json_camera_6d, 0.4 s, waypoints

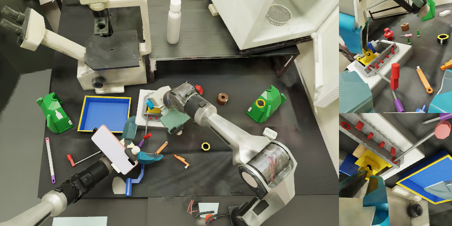R -63 -47 872, -35 5 94, -75 59 -31, 6. L -73 80 809, 65 -44 61, 59 81 -4, 11. Camera 846, 5 -45 -89
{"right": {"position": [-0.063, -0.047, 0.872], "rotation": [0.567, 0.806, 0.167, -0.747, 0.589, -0.308], "gripper": 0.006}, "left": {"position": [-0.073, 0.080, 0.809], "rotation": [0.479, -0.385, -0.789, 0.585, 0.810, -0.040], "gripper": 0.011}}

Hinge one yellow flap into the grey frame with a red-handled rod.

{"right": {"position": [-0.063, -0.047, 0.873], "rotation": [0.567, 0.807, 0.168, -0.747, 0.589, -0.308], "gripper": 0.000}, "left": {"position": [-0.072, 0.046, 0.826], "rotation": [0.483, -0.384, -0.787, 0.578, 0.815, -0.043], "gripper": 0.000}}
